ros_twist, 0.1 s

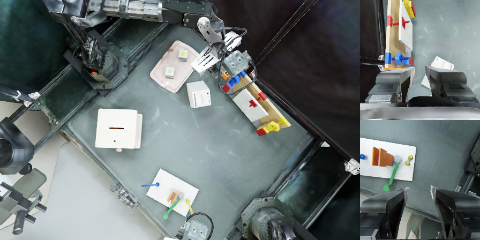R -197 -232 178, 29 2 -96, 39 -91 10, 34. L 237 56 265, 2 -47 -88, -99 13 -9, 17. Camera -29 -15 885, 11 10 -99, 69 -72 0

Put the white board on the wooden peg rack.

finished: true
